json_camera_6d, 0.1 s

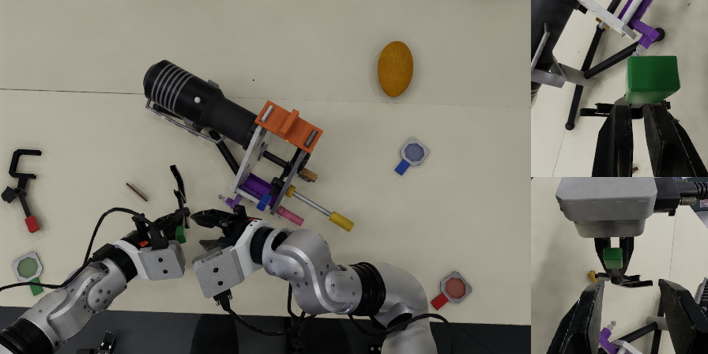R -90 76 668, -79 -10 61, -22 -87 -44, 37. L -135 67 740, 58 -48 66, 23 87 44, 8. Camera 840, 0 -25 -97
{"right": {"position": [-0.090, 0.076, 0.668], "rotation": [-0.574, 0.482, -0.662, -0.225, -0.870, -0.438], "gripper": 0.037}, "left": {"position": [-0.135, 0.067, 0.740], "rotation": [0.786, 0.103, -0.610, 0.227, 0.869, 0.440], "gripper": 0.008}}

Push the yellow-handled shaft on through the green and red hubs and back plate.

{"right": {"position": [-0.059, 0.059, 0.653], "rotation": [-0.539, 0.394, -0.745, -0.119, -0.911, -0.395], "gripper": 0.037}, "left": {"position": [-0.127, 0.065, 0.732], "rotation": [0.754, 0.143, -0.641, 0.156, 0.909, 0.386], "gripper": 0.000}}
